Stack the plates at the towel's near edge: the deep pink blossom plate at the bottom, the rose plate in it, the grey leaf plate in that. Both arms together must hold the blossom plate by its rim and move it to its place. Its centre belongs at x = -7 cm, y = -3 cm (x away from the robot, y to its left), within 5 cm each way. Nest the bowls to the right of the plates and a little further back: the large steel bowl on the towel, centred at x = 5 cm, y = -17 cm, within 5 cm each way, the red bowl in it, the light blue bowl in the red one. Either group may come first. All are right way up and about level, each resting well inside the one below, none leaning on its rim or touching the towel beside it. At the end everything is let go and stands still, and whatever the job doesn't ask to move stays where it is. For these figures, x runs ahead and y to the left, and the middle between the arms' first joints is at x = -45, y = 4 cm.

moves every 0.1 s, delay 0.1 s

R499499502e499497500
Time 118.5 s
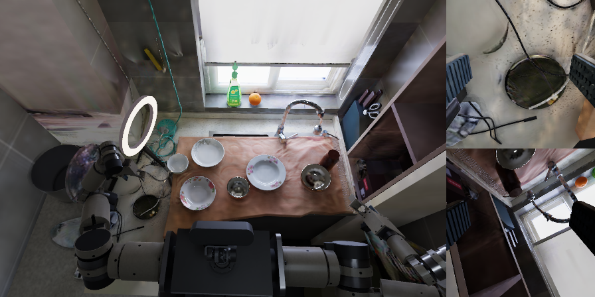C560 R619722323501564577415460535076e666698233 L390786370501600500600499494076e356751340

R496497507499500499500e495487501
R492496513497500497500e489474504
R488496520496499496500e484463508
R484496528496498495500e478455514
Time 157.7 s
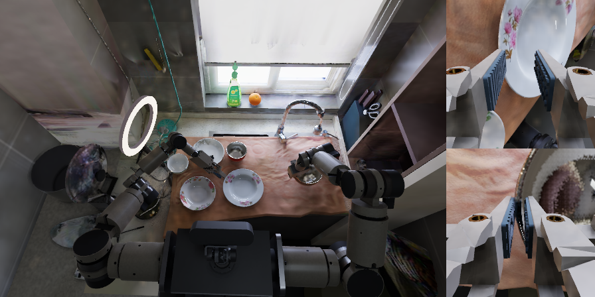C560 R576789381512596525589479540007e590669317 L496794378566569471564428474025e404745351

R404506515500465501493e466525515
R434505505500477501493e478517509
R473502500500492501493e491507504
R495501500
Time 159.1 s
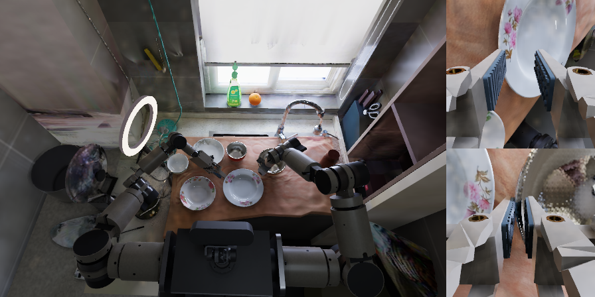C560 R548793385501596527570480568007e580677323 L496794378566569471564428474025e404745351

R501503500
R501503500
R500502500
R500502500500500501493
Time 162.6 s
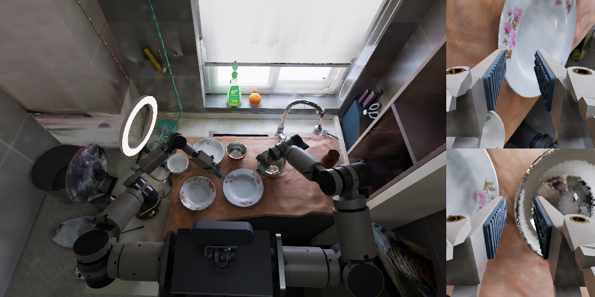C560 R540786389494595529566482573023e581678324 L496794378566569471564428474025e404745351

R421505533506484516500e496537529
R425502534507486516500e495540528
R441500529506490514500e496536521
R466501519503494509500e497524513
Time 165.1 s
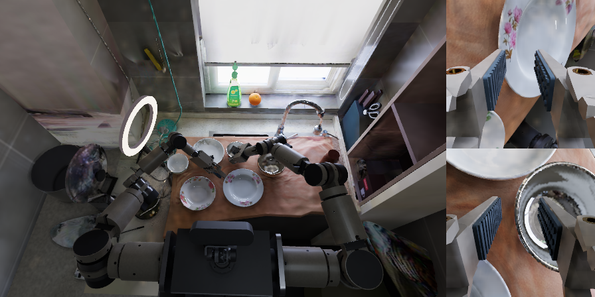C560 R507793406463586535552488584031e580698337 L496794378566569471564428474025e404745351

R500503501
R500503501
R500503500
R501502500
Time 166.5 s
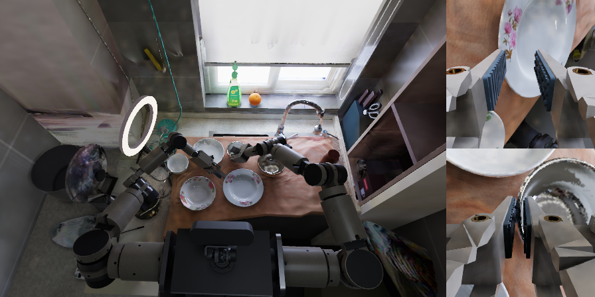C560 R507794407463586535552488584006e580699338 L496794378566569471564428474025e404745351

R500500500500500500495
R500494500
R500488500
R500486500
R500486500
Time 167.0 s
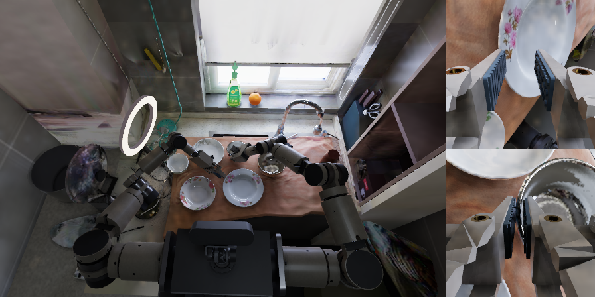C560 R508791406463586535552488585006e580697337 L496794378566569471564428474025e404745351

R499485501
R499485501
R500485500
R500489500
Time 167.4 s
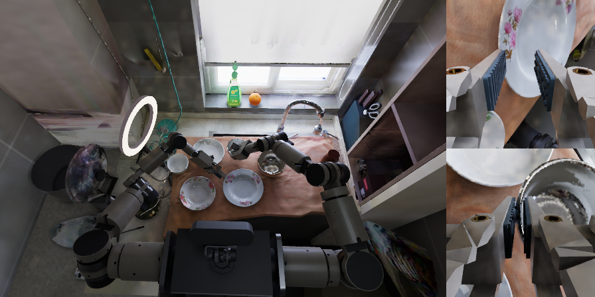C560 R508785406463586535552488585006e580694336 L496794378566569471564428474025e404745351

R499496500
R499499500
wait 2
R502497499500501500495e500496498
R509490494499506499495e500485491
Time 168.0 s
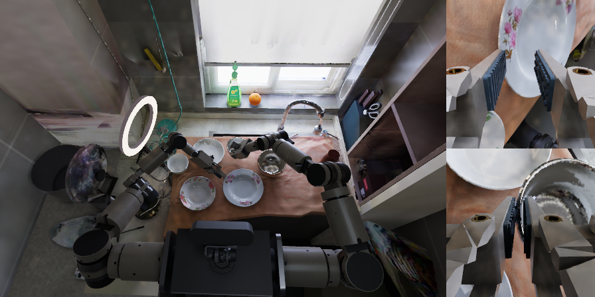C560 R508783406463586535553488584006e580690333 L496794378566569471564428474025e404745351

R520482490499512498495e499471481
R532476488499517498495e499461472
R544473488500522498495e500457464
R554471489501526498495e500458459
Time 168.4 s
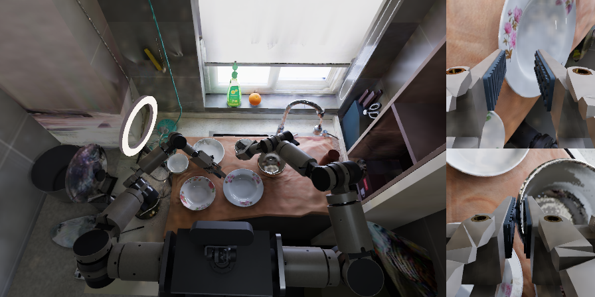C560 R521774400475588541572488568006e579678323 L496794378566569471564428474025e404745351

R558471489501528499495e499463456
R555473490502527501495e499470459
R546478493503522502495e500478466
R529486496503513501495e501487479
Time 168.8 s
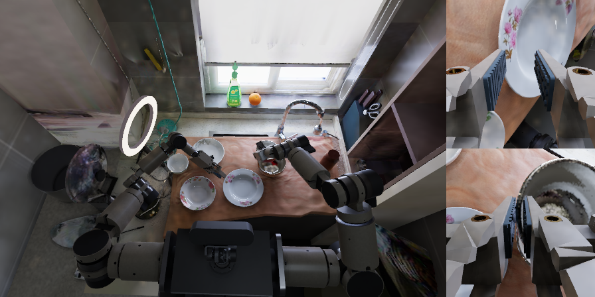C560 R543764395493587550593488535006e579665309 L496794378566569471564428474025e404745351

R511494498501505500495e501495492
R501498500
hold
hold
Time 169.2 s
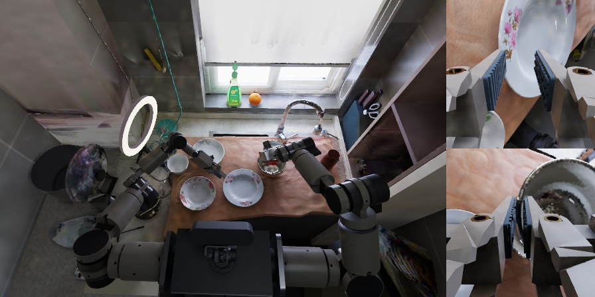C560 R546762395495586551594488531006e579663305 L496794378566569471564428474025e404745351

hold
R501506500
R501512500
R501514499
R501514499
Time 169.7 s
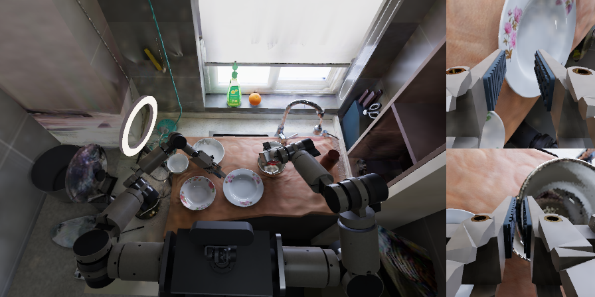C560 R546766395495586551594488531006e578664306 L496794378566569471564428474025e404745351

R501512500
R501512500
R501513499
R501514499
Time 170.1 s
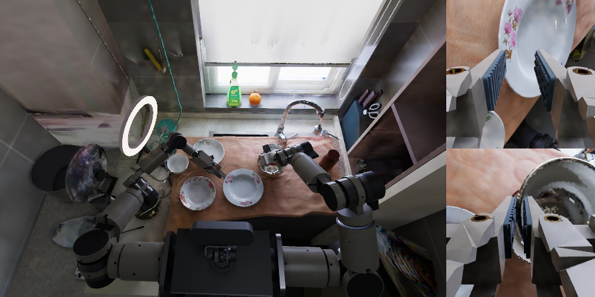C560 R547771395495586551594488531006e578666308 L496794378566569471564428474025e404745351

R501514500
R501514500
R501514499
R500513499
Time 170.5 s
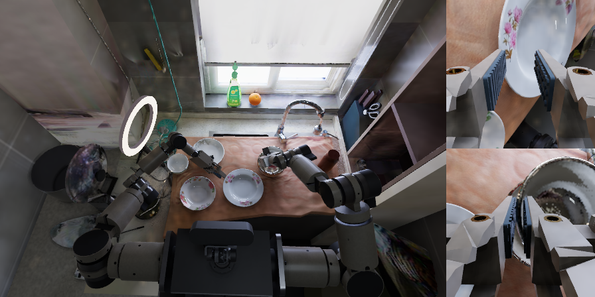C560 R547777395495586551594488531006e577668311 L496794378566569471564428474025e404745351

R500509500
R501508500
R501508500
R500508500
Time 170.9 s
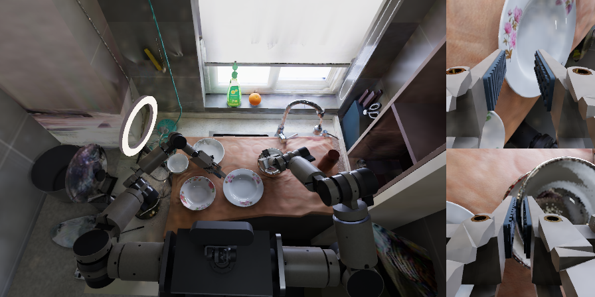C560 R547781395495586551594488531006e576669313 L496794378566569471564428474025e404745351

R500508500
R501507499
R501507499
R500506500
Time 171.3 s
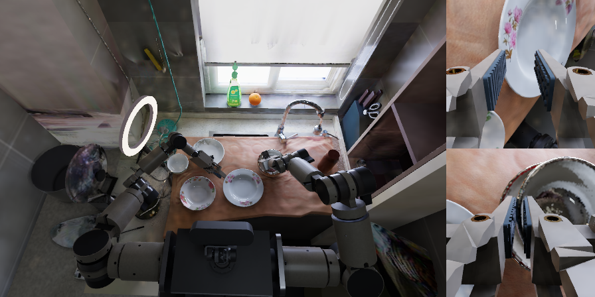C560 R547784395495586551594488531006e576671314 L496794378566569471564428474025e404745351

R500505500
R500504500
R500504500
R501504500
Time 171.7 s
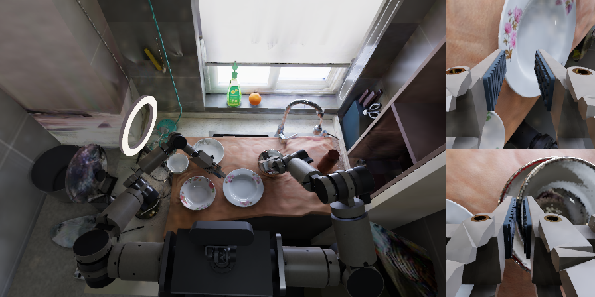C560 R547786395495586551594488531006e576672315 L496794378566569471564428474025e404745351

R501504500
R500503500
R500503500
R500503500
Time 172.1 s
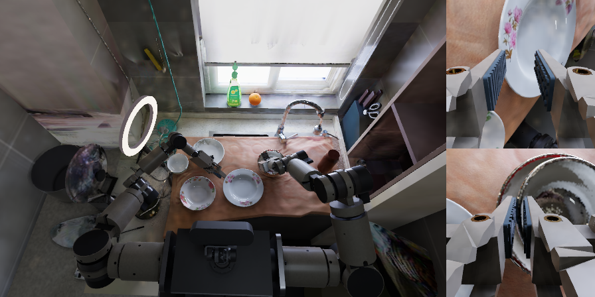C560 R547787395495586551594488531006e575672316 L496794378566569471564428474025e404745351

R500502500
R500502500
R500502500
R500503500e504501504
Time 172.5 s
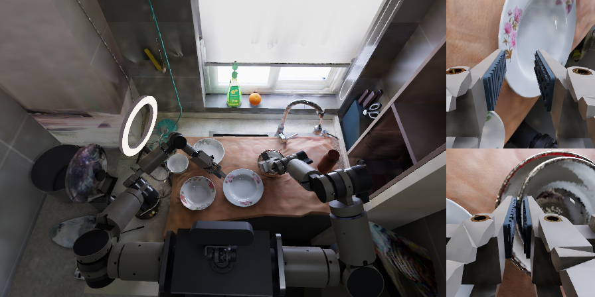C560 R547788395495586551594488531006e575673316 L496794378566569471564428474025e404745351

R500503500e504501504
R500502500
R500502500
R500502500
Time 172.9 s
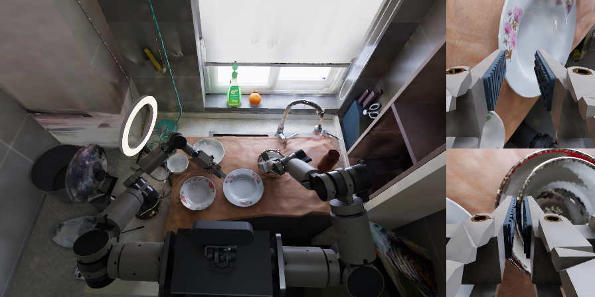C560 R548789395495586551594488531006e576673317 L496794378566569471564428474025e404745351

R500502500
hold
hold
hold
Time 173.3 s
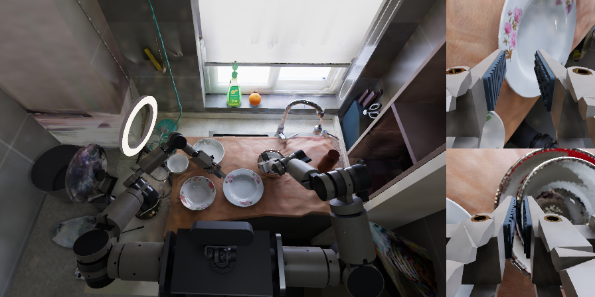C560 R548790395495586551594488531006e576674317 L496794378566569471564428474025e404745351

hold
R500500500500500500514
R500500500500500500508
R500500500500500500506
hold
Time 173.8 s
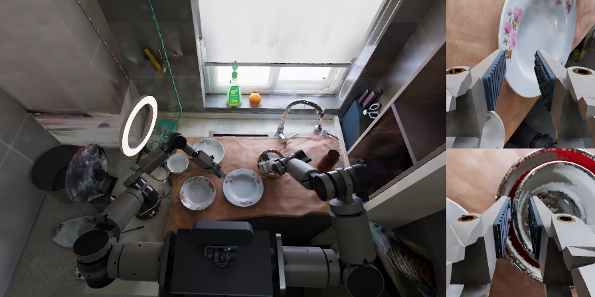C560 R548790395495586551594488531014e576673317 L496794378566569471564428474025e404745351

hold
hold
R500494500
R500488500
R499486500
